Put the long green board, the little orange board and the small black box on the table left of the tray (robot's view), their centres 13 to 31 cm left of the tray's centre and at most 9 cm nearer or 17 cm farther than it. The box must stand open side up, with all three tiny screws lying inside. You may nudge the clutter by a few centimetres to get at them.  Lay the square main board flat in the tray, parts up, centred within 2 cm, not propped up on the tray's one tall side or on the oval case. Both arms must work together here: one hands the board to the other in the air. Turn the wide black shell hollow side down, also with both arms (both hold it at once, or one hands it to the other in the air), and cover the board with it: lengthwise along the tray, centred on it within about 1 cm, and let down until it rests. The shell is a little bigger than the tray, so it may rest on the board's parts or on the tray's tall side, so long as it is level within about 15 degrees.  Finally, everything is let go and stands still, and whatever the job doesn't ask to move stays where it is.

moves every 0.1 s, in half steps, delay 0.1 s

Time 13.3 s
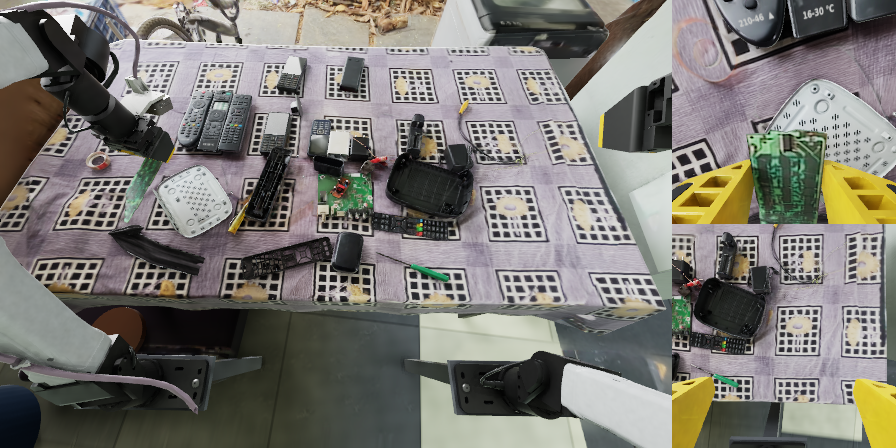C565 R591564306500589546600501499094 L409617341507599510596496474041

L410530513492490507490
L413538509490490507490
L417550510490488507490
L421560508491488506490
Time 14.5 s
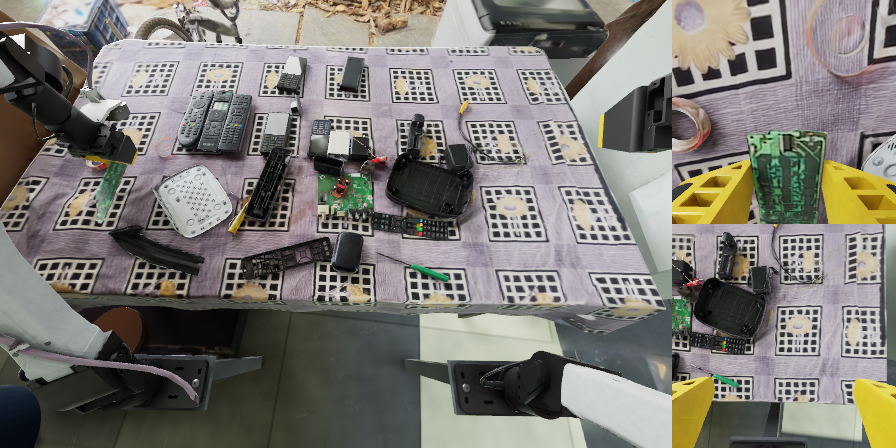C565 R591564306500589546600501499094 L384628345502600509599499489041

L483554502492494504490
L486552499490494503490
L488556493489494502490
L488560493489494502490
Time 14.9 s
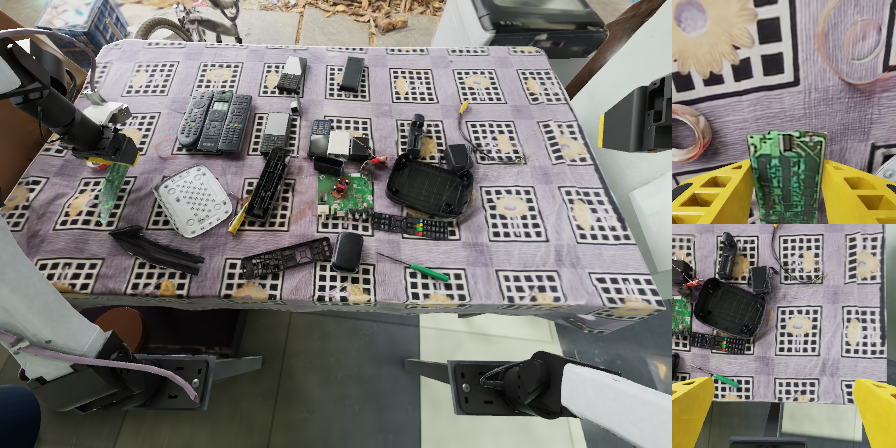C565 R591564306500589546600501499094 L383630346501600510600500491041

L489552494489496502490
L493550490487496500490
L493548490487496500490
L494544491489498502490
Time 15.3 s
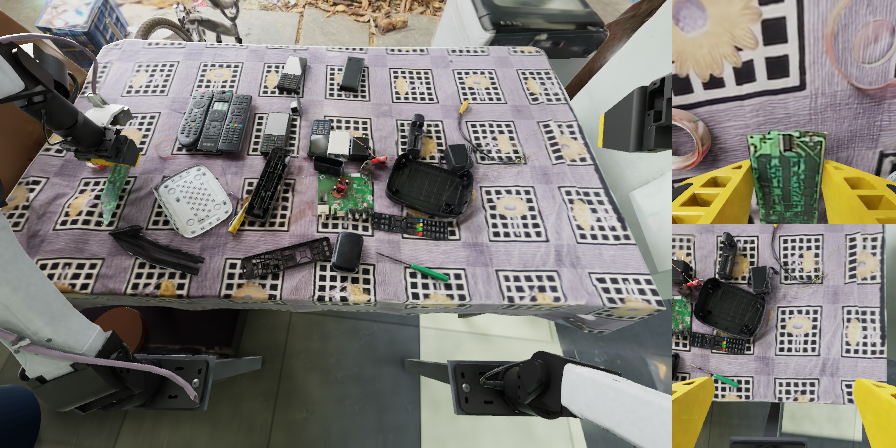C565 R591564306500589546600501499094 L382632346501600510600500492041

L494542491489498502490
L494542491489498502490
L496536492490498500490
L495520496
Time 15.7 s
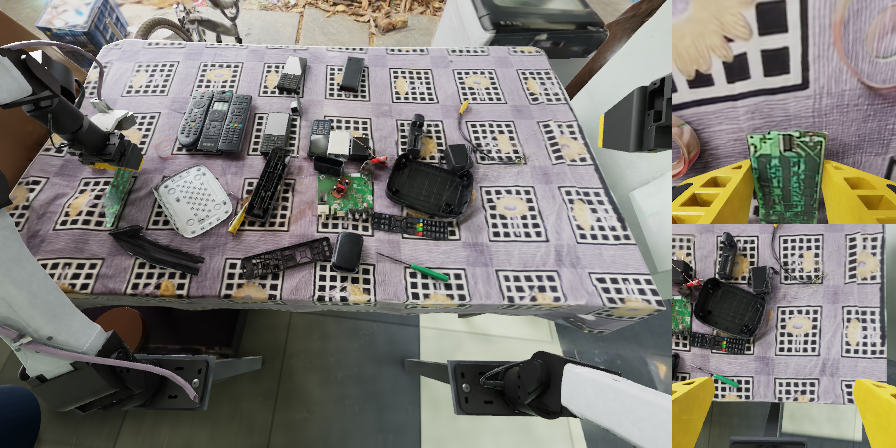C565 R591564306500589546600501499094 L382636345502600506600499492041

L496504502
L496502502
hold
hold
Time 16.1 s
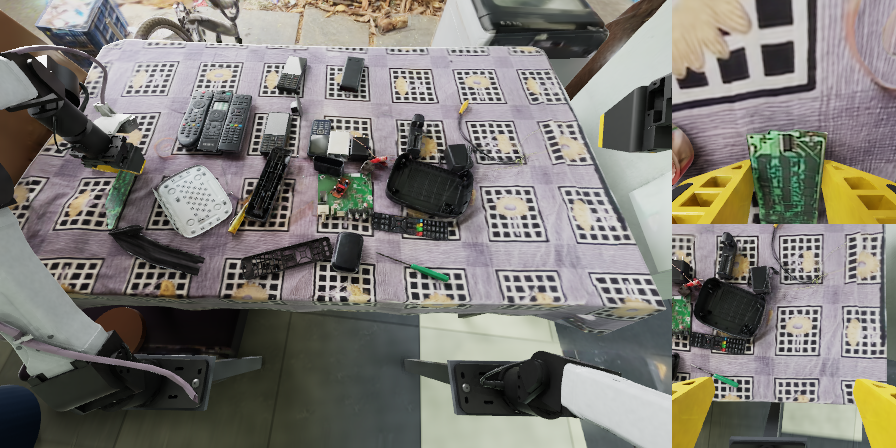C565 R591564306500589546600501499094 L381637345501600505600499493041

hold
hold
hold
L501502498500500500514
L501502498500500500511
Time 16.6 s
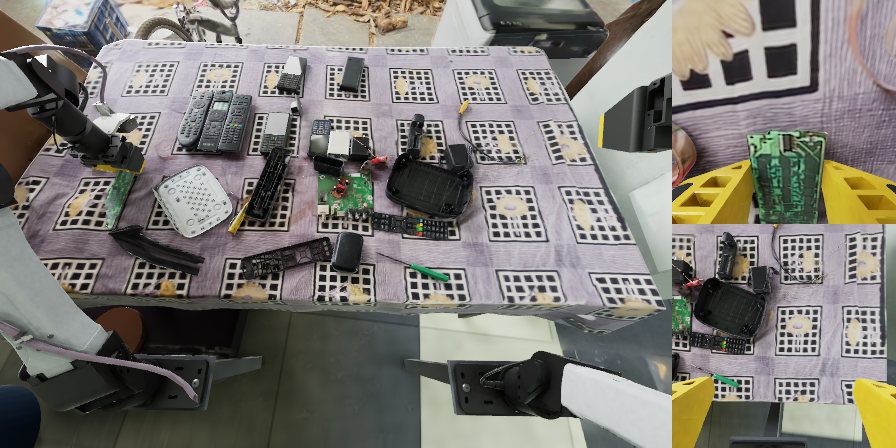C565 R591564306500589546600501499094 L381637345501600505600499493041

L501502498500500500509
L502502497
L502502497
L502502497
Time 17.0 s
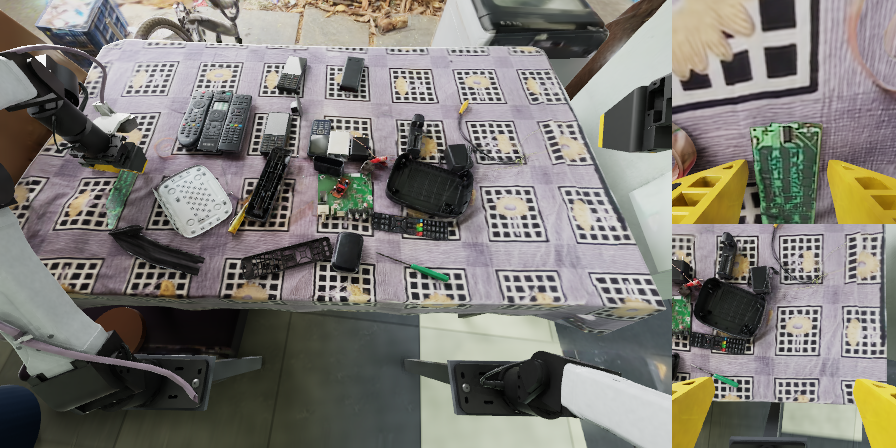C565 R591564306500589546600501499094 L381637345501600505600499493051

L502502497
L501502496
L502474497
L502446497503500502500
L500418500508500503500
L500392510514500505500
L521380518516504505500
L544378521518508506500
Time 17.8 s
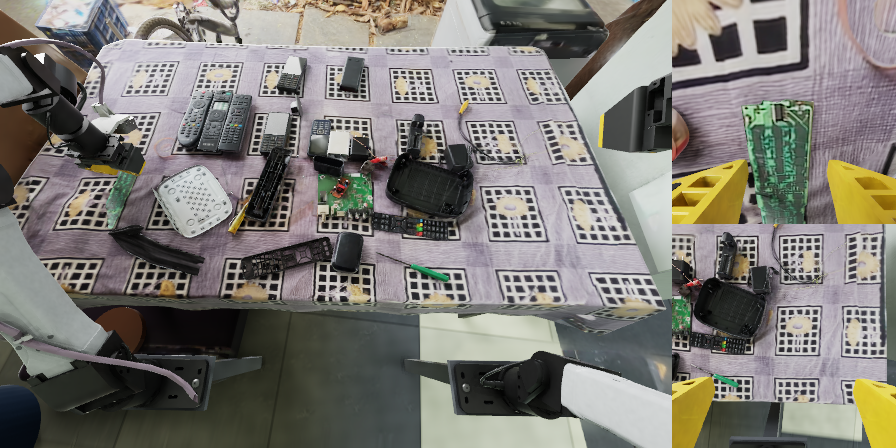C565 R591564306500589546600501499094 L382633342503600501600497493051

L567394518518510503500
L585410517516514502500
L596428509514514501500
L597442498510510500500
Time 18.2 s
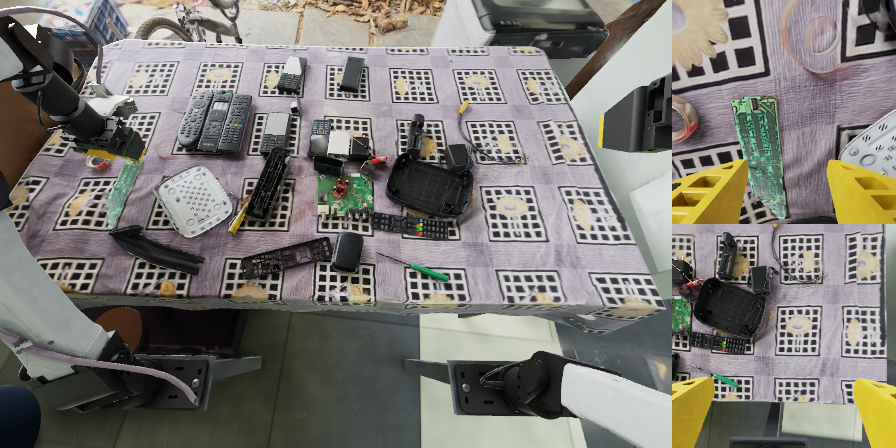C565 R591564306500589546600501499094 L390624344501600505599500488051

L599454492508508499500
L598458493508508499500
L595458497511508498500
L594456498513508500500
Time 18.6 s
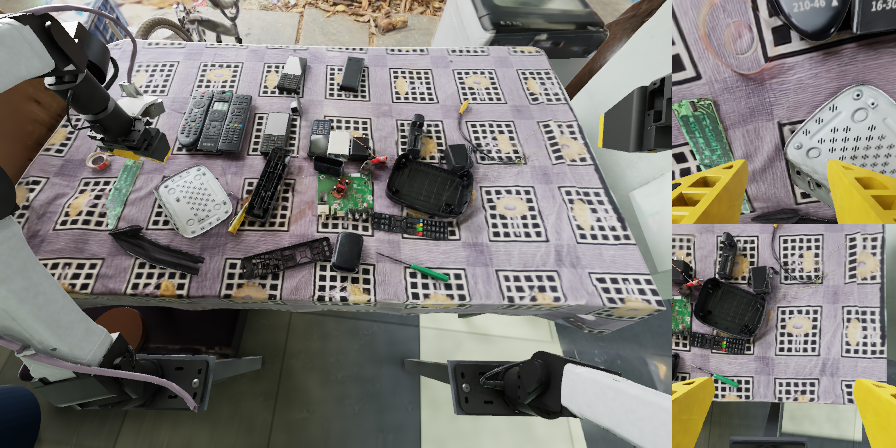C565 R591564306500589546600501499094 L405623342502600503598499483051

L594456498513508500500
L595456497513508500500
L595458497513508500500
L594460495512506497500
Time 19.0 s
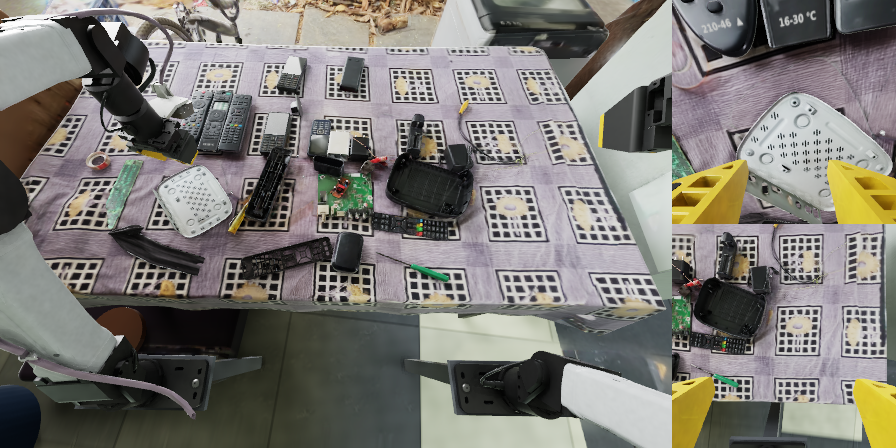C565 R591564306500589546600501499094 L419622342502600504597499477051

L594460495512506497500
L592460494512506497500
L594458495512508497500
L594458495512508497500
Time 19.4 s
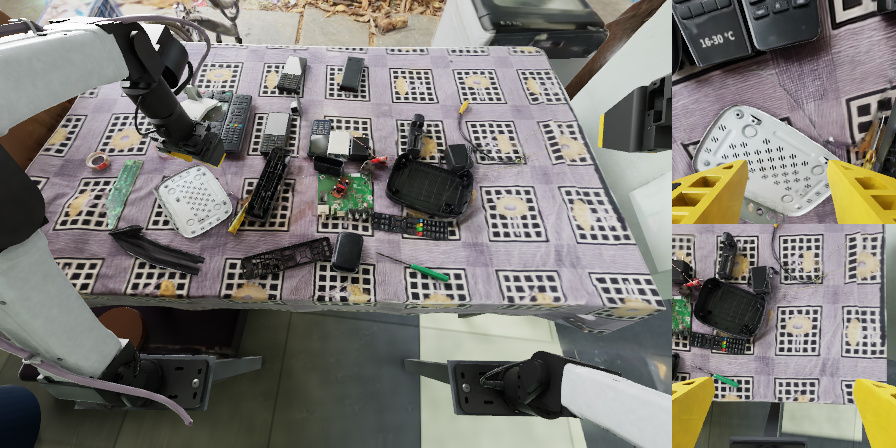C565 R591564306500589546600501499094 L434622341502600504596499473051

L594458495512508497500
L592458497512508497500
L593458500512508497500
L595458504514508495500
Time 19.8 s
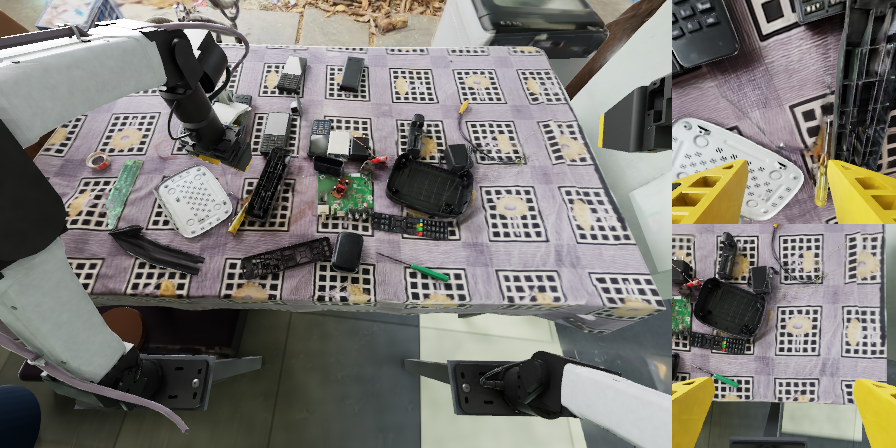C565 R591564306500589546600501499094 L448622339503600504594499467051

L595462504512506497500
L594470501510506497500
L593478500507508498500
L592486494504508498500
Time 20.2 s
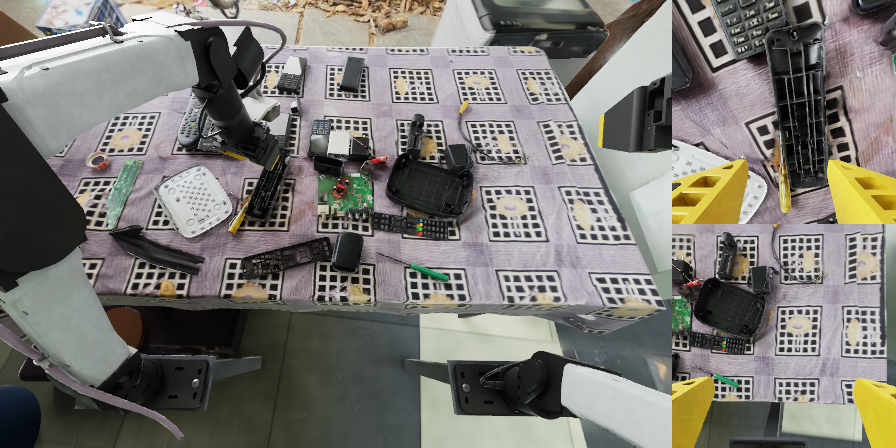C565 R591564306500589546600501499094 L462619339504599509593499463051

L592486494504508498500
L595484494504508498500
L595484494504508498500
L592488494504508498500
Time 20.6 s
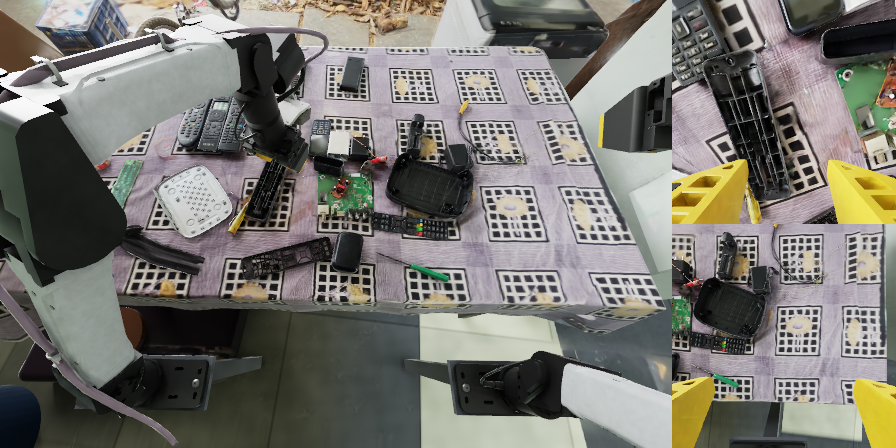C565 R591564306500589546600501499094 L476619338505599509591499458051

L592494494504508498500
L590498493504508498500
L563496493504504498500
L556498492504504498500
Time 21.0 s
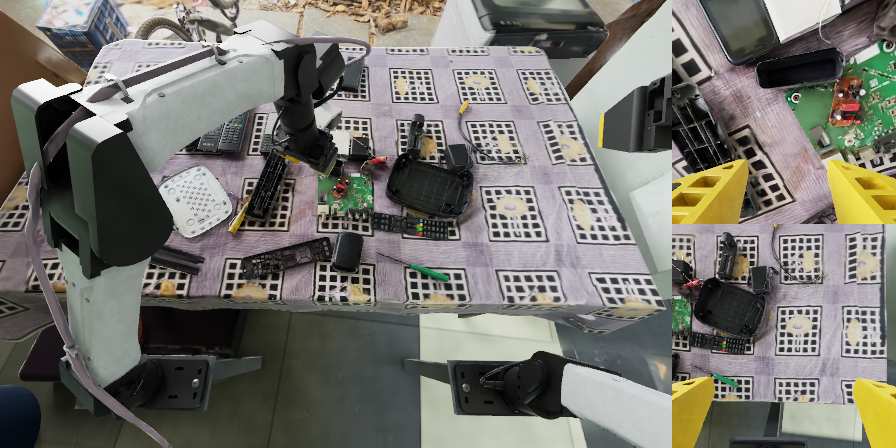C565 R591564306500589546600501499094 L490621338506599510589499454051

L554498495
L558500496504504498500
L546498492
L539496492
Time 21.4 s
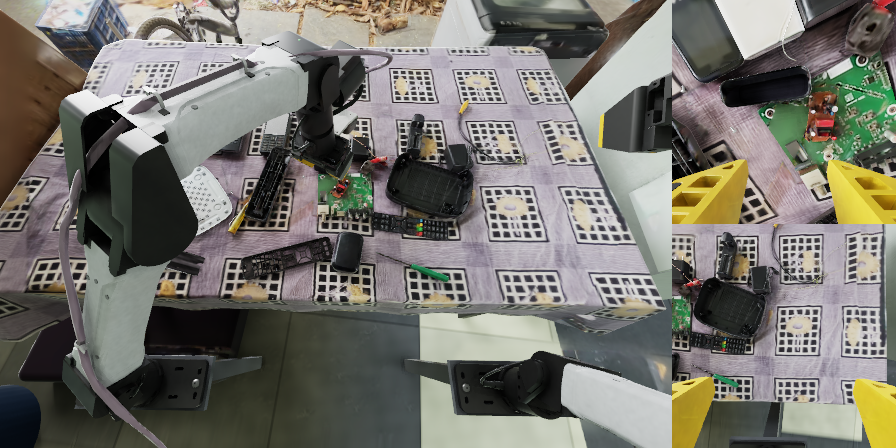C565 R591564306500589546600501499094 L497624337506599510588499453051

L534492495504504498500
L534492495504504498500
L533494492503504500500
L533494492
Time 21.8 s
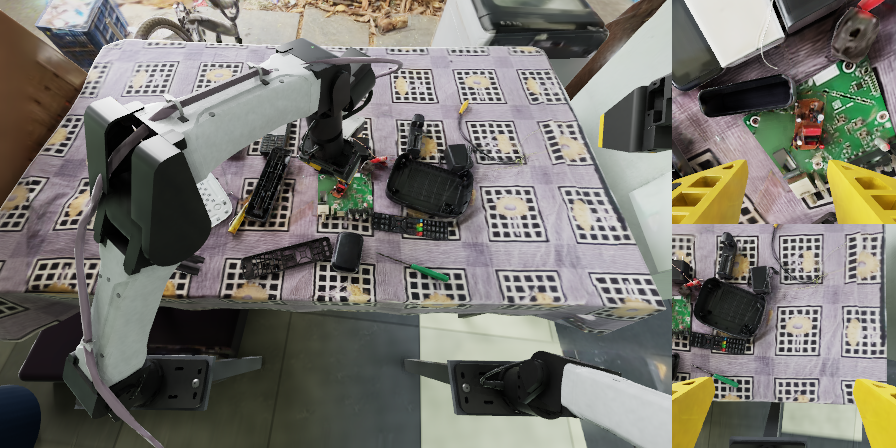C565 R591564306500589546600501499094 L500625337506599510588499452051

L530494493503504500500
L530494493504504498500
L529492494504504498500
L526490495504504498500
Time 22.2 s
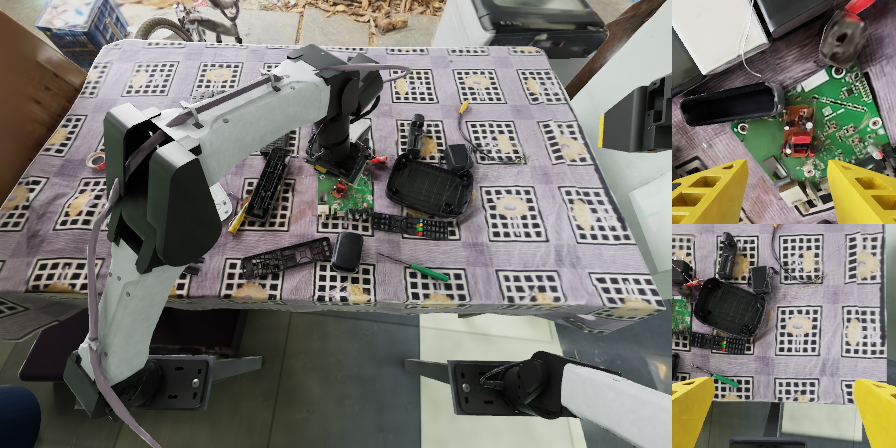C565 R591564306500589546600501499094 L503627337506599510587500452051

L522488497
L518484496
L517482498
L517482498
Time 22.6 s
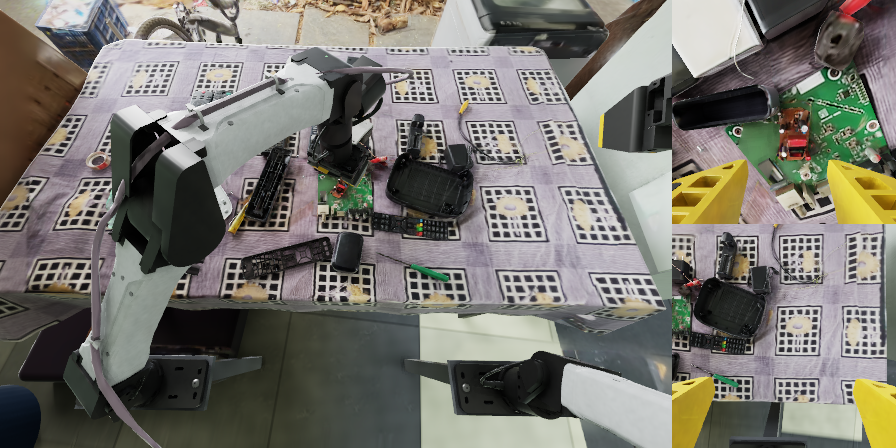C565 R591564306500589546600501499094 L504627337506599510587500451051

L514486495
L508494493
L502496497
hold
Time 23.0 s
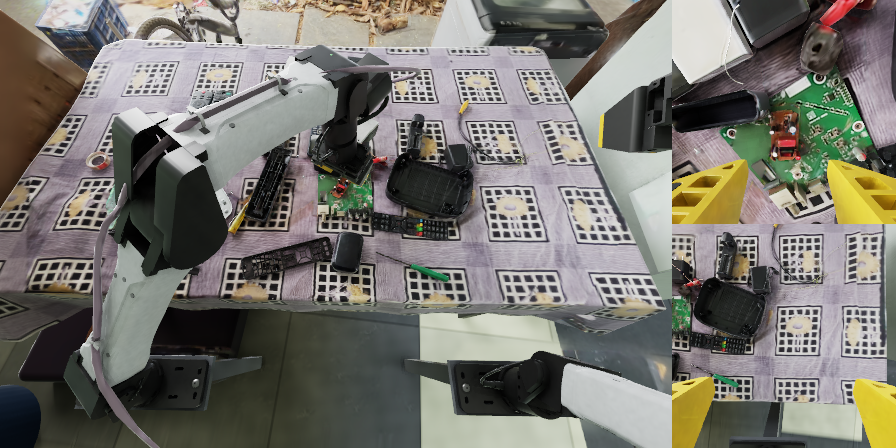C565 R591564306500589546600501499094 L506626336507599512587500450051

L499496502
hold
hold
L491516498500502500490
L486530495500502500490
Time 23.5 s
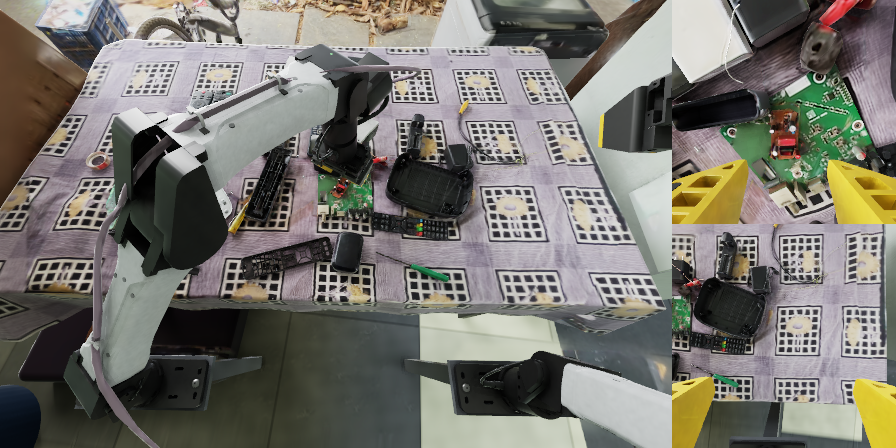C565 R591564306500589546600501499094 L506626336507599512587500450049

L480540490499502502495
L483514492
L492496501
L498490506506502495500
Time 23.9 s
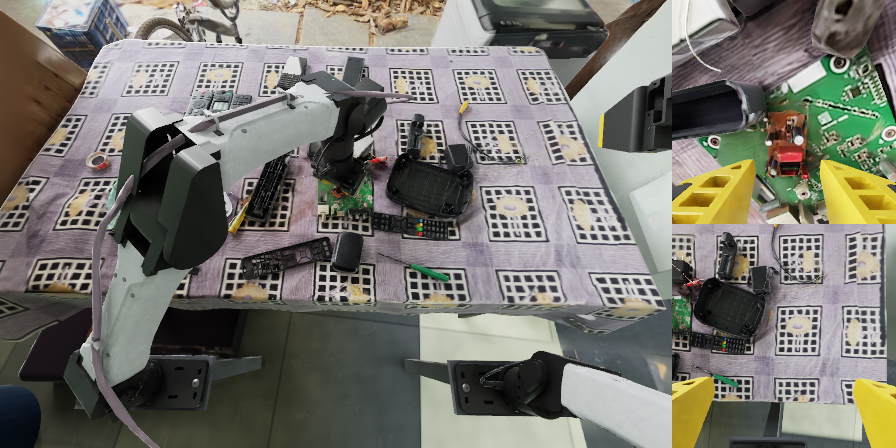C565 R591564306500589546600501499094 L504635334505599509587500450042

L496494505505502496500
L495494504
L495494504
L495500504
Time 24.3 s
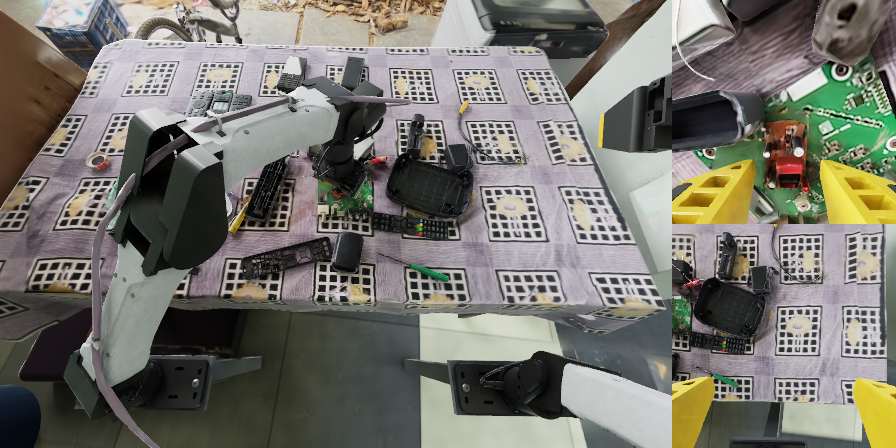C565 R591564306500589546600501499094 L505637335506599510587500450042

L493502502
L495498504
L492496501
L492494501
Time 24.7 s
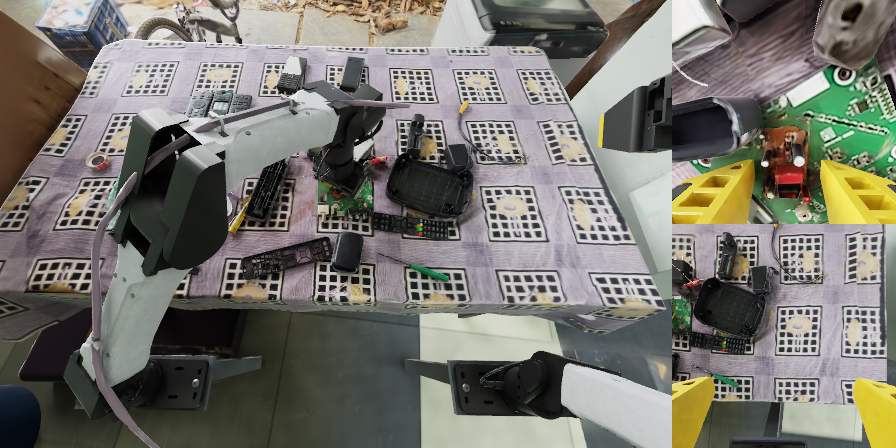C565 R591564306500589546600501499094 L505638335506599511587500450042

L492494501
L492494501
L493494500
L496494499
L496494499
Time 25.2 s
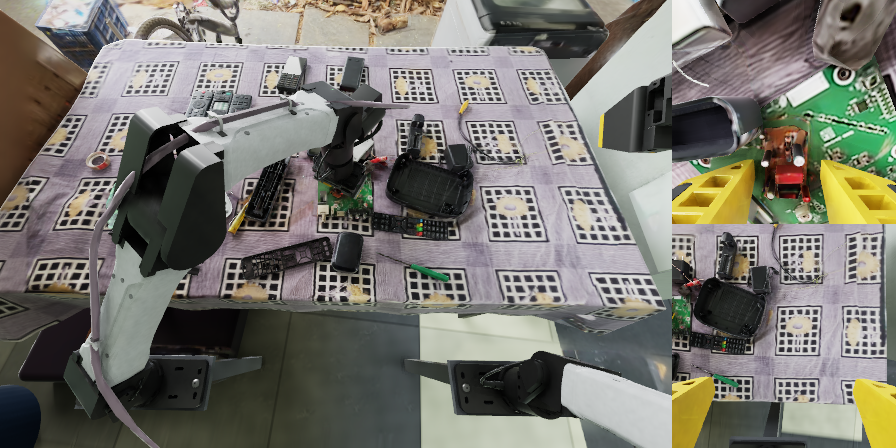C565 R591564306500589546600501499094 L505638335507599511586500450042

L496494499
L497494498
L498494499
L500494503
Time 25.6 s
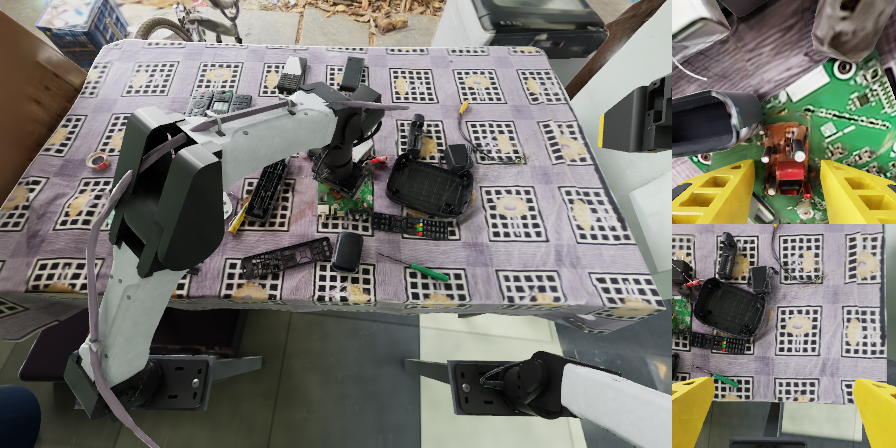C565 R591564306500589546600501499094 L504638335506599511586500449042

L500494503
L500494503
L500494503
L500496503
L500494503
L500494503
L500494503
L500496503
L500496503
L500496503
L500496503
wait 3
L502498501500500500460
L502498501500500500460
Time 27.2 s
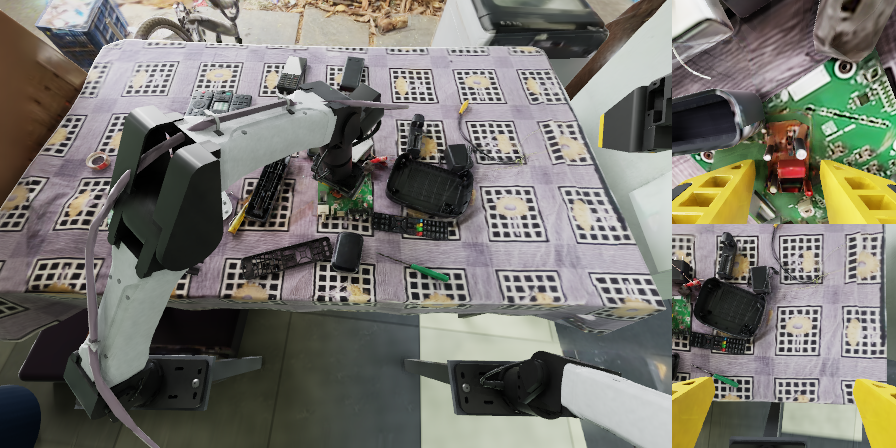C565 R591564306500589546600501499094 L504638335506599511586500449035

L502498501500500500473
L502498501500500500473
L502498501500500500473
hold
hold
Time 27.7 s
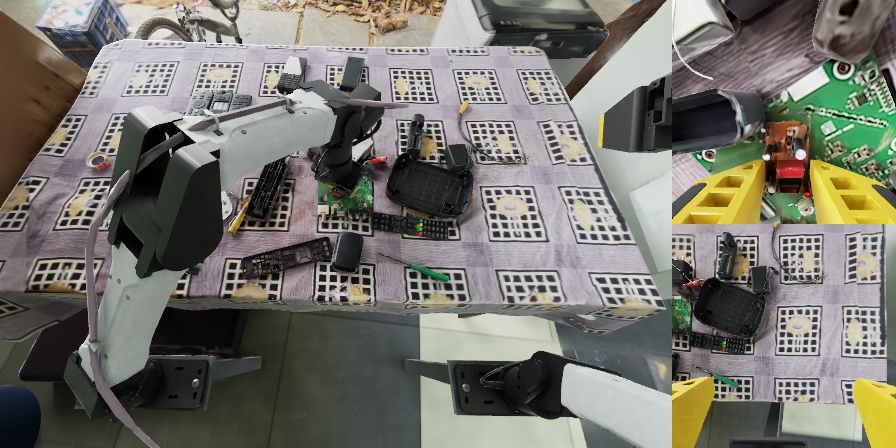C565 R591564306500589546600501499094 L504637335507599511586500449028

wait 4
L501504498
L500504500
L500504500
L501504498
L500506497
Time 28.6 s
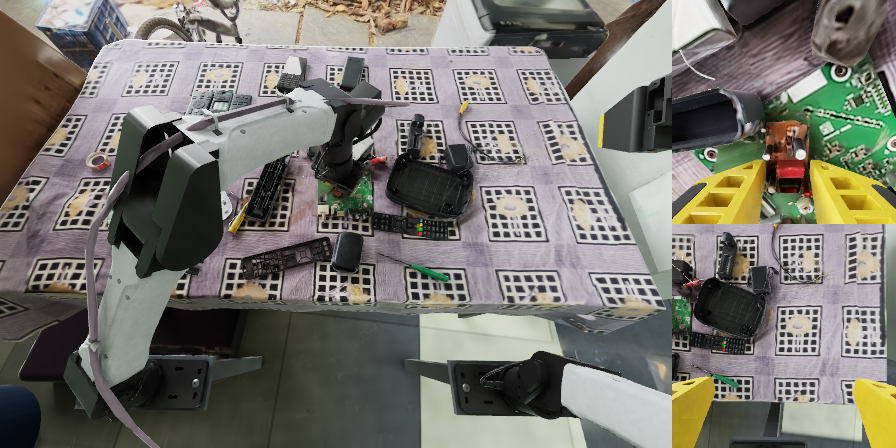C565 R591564306500589546600501499094 L505637335507599512586500449028

L500506497
L498506499
L500506497
L498506499
L500506497
L498506499
L498506499
L500506497
L500506497
L498506499
L498504499
L500504497
L498506499
L498506499
L500476500501500498490
L500448500504500495490
L487430500504498495490
L478410506508496493490
L459400512508492493490
L440404513506488495490
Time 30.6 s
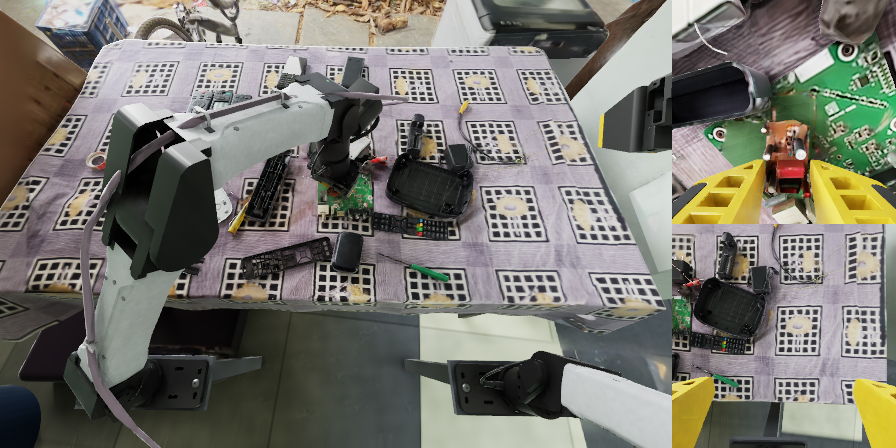C565 R591564306500589546600501499094 L502633334505599510586501450028

L422428507502486497490
L416450502501488498490
L414464498501490498490
L418466499505494496490
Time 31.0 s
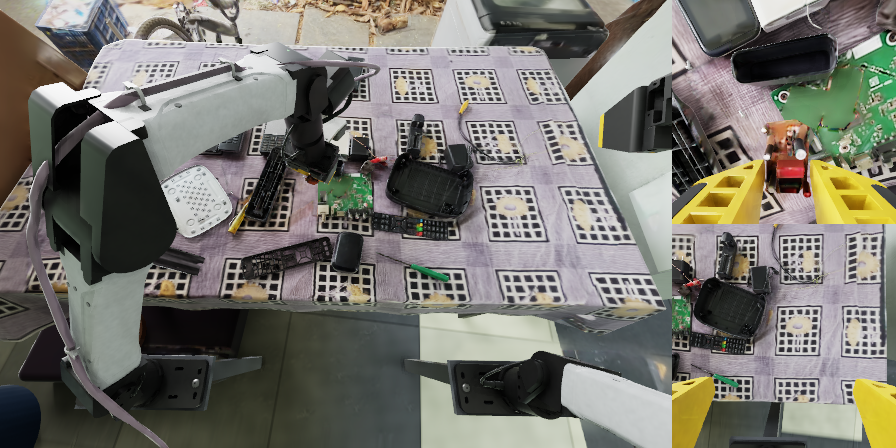C565 R591564306500589546600501499094 L489625335504599510590501457028

L422464504506494495490
L422466501506496495490
L422468504506496495490
L422472501506496495490
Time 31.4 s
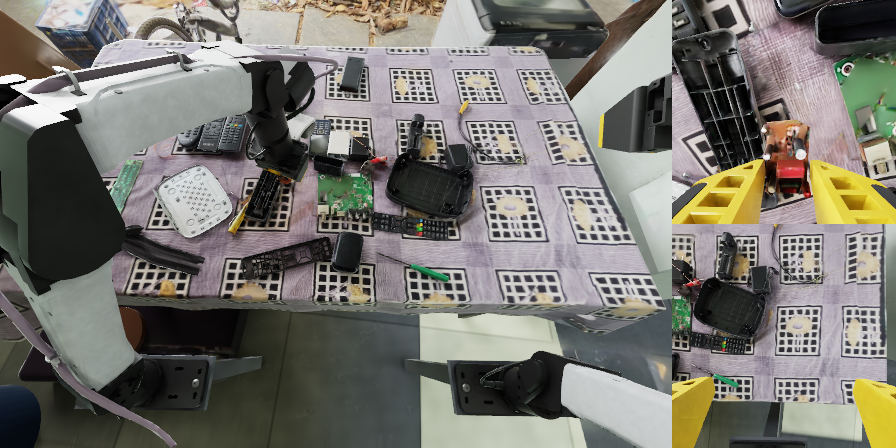C565 R591564306500589546600501499094 L475624335503599510593501463028

L423472502506496495490
L423472499506496495490
L424472501506496495490
L424474501505496494490
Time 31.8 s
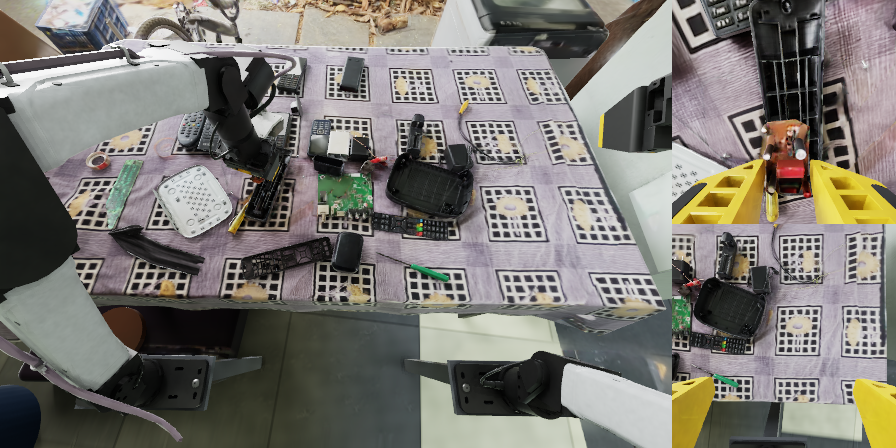C565 R591564306500589546600501499094 L460624335501599510595502469028

L424476501505496494490
L427476500505496494490
L428476499506498495490
L430476500506498495490
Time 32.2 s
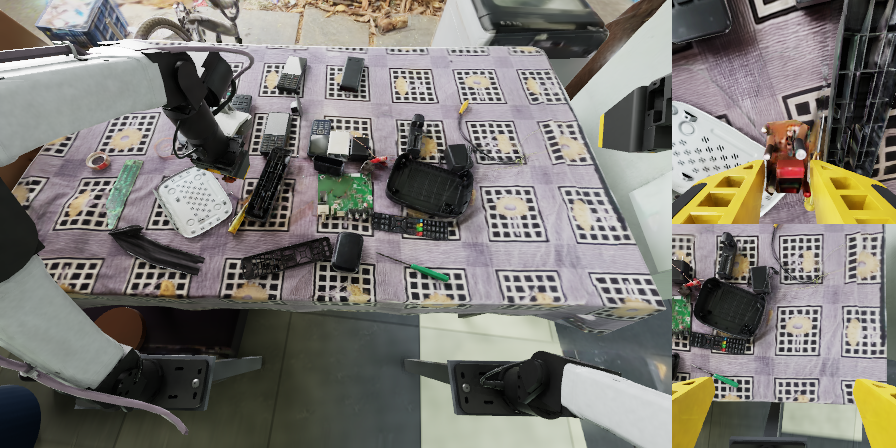C565 R591564306500589546600501499094 L446623335500600510597502475028

L427476500506498495490
L427478500508498493490
L427478500508498493490
L429478501506498495490
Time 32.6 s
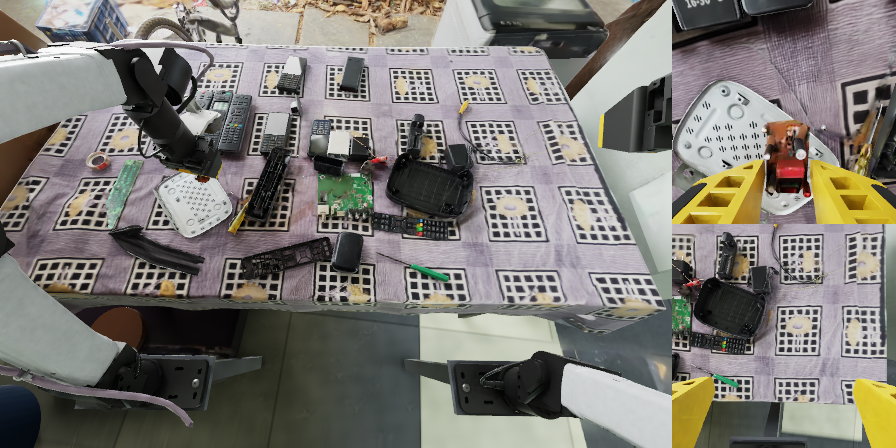C565 R591564306500589546600501499094 L432623334500600510598502480028

L429478501506498495490
L430478500506498495490
L430478500506498495490
L430478500506498495490
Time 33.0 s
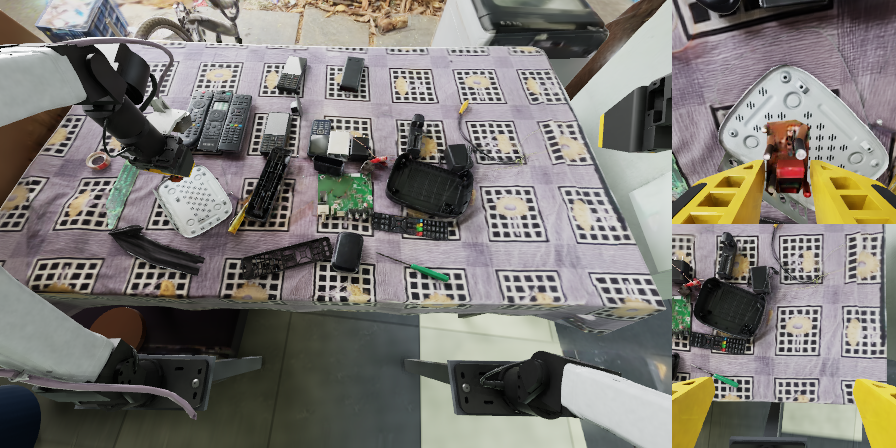C565 R591564306500589546600501499094 L418623334499600510599502486028

L429478501506498495490
L428478503506498495490
L427478507506498495490
L428480513506498495490
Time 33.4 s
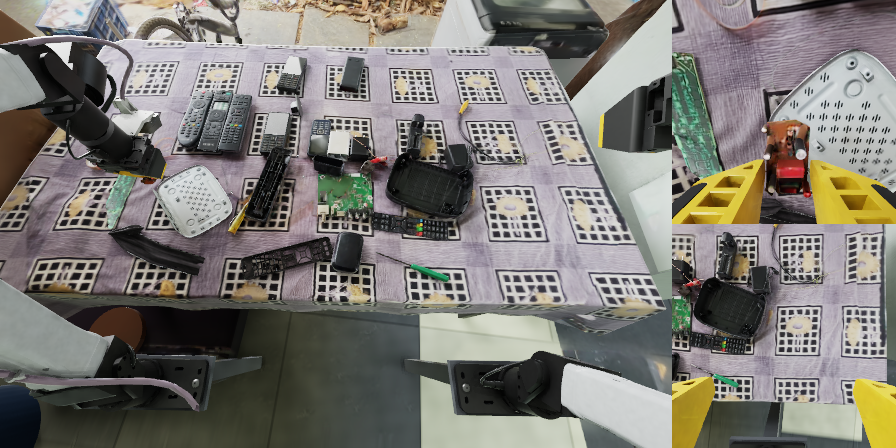C565 R591564306500589546600501499094 L404623333499599510600502492028

L428486513506498495490
L428494509504498495490
L428498506502498494490
L426496509502498494490
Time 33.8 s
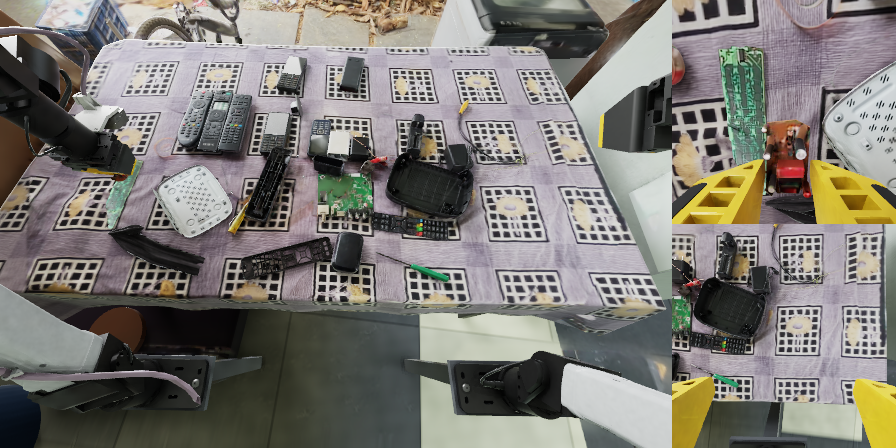C565 R591564306500589546600501499094 L390621333498599512600502497028

L424496511504498495490
L424498511504498495490
L428506509504498495490
L430516510504496495490
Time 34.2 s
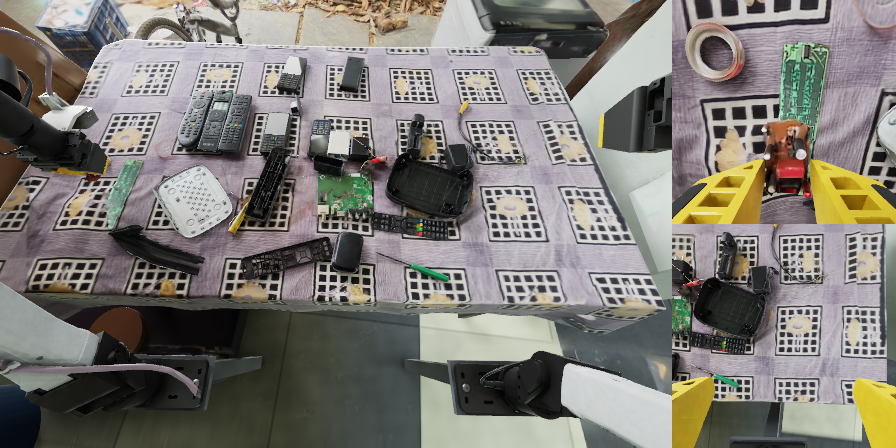C565 R591564306500589546600501499094 L376621333498599512600502503028

L443532509502496494490
L457538510504496495490
L469536512504498495490
L482520514505500496490
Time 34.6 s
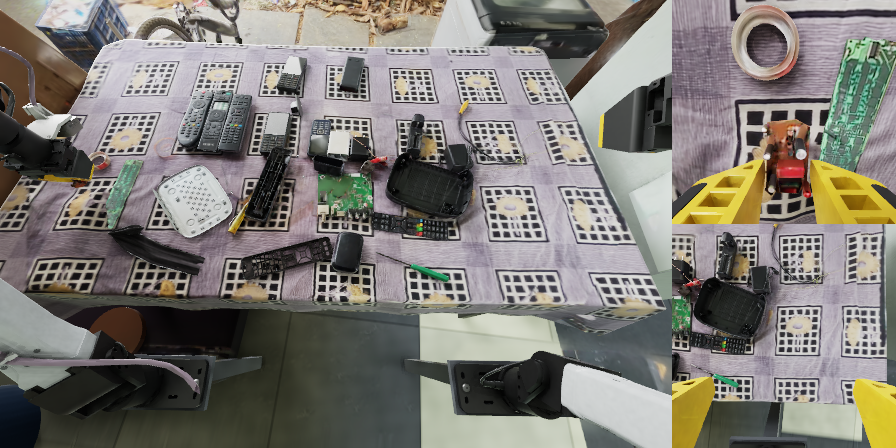C565 R591564306500589546600501499094 L366627333498599510600501508028

L488518513505500496490
L491518516508500496490
L492522511505500496490
L495526506502498494490
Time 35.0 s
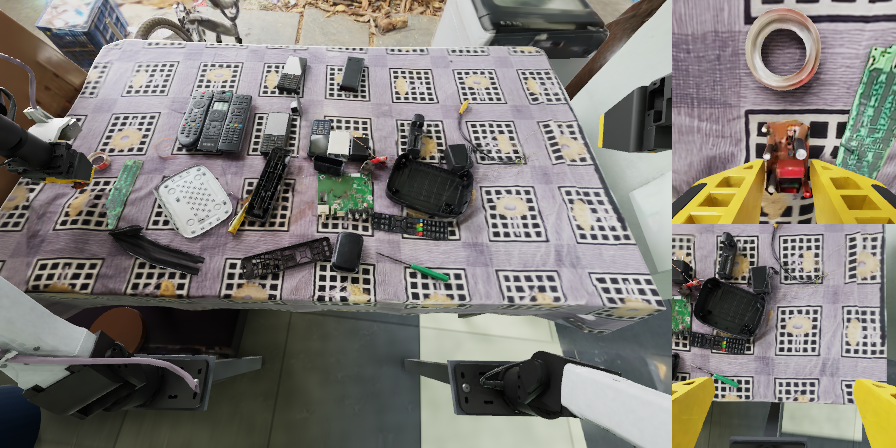C565 R591564306500589546600501499094 L364629334497599512600502509028

L499530502500498493490
L499530502500498493490
L499528502502498494490
L500530500500498493490
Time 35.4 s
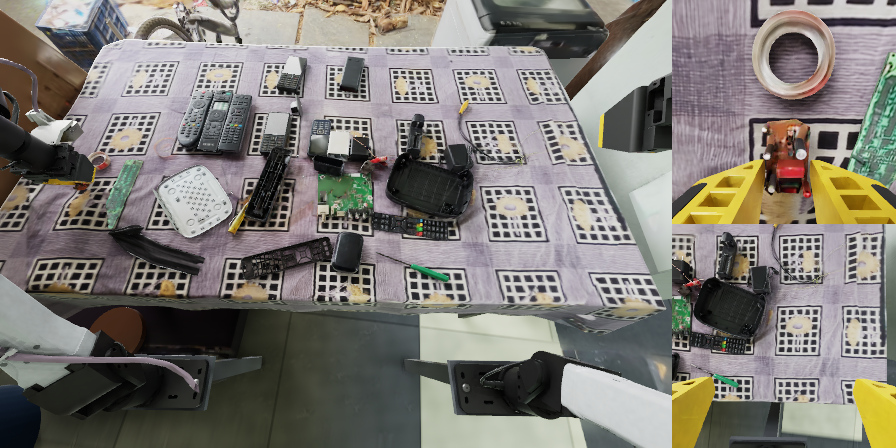C565 R591564306500589546600501499094 L362632335496599513600503510028

L504526498500498493490
L505520496500498493490
L504516498500498493490
L506512499500498493490
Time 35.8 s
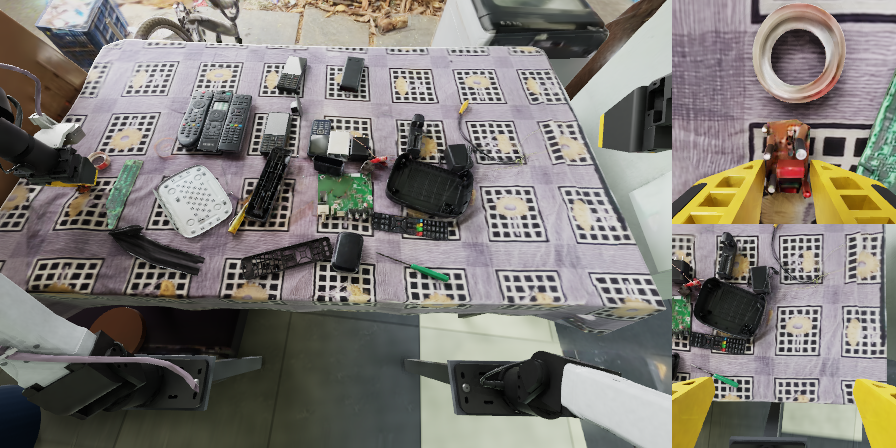C565 R591564306500589546600501499094 L362634334496599512599502510028

L504512501500498493490
L506512499500500493490
L504510501502500494490
L503506500
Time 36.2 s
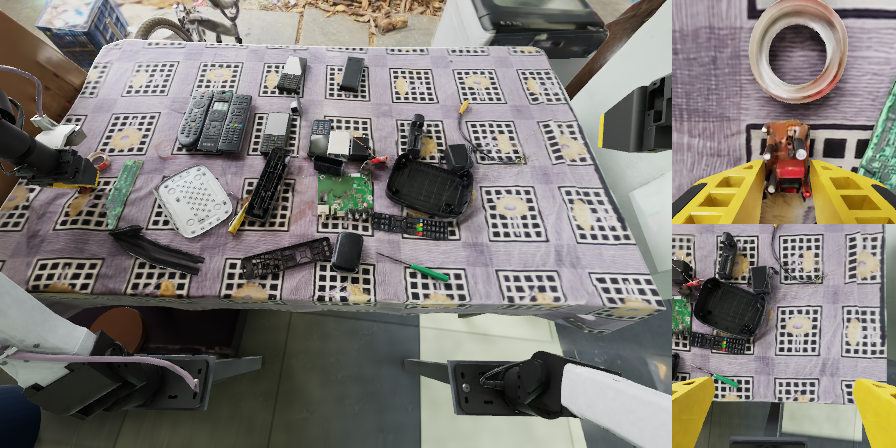C565 R591564306500589546600501499094 L362635334498599512599501510028

L503502502
L503502500
hold
hold
